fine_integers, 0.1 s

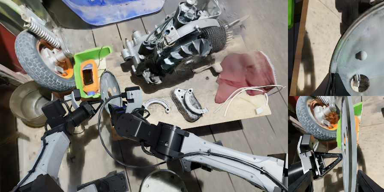R 282 60 212, 74 41 -52, 9 -84 -54, 52. L 349 143 81, 43 -76 -48, 3 -52 85, 5. Camera 144 1 750, 26 -7 -96, -28 -96 0
28232,5990,21237,-23390,2095,-10862,5173,34940,14336,8085,20870,2938,4581,481

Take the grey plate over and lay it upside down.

29169,5896,19312,-23843,1969,-10775,5218,34812,14330,7936,20927,2905,4543,0
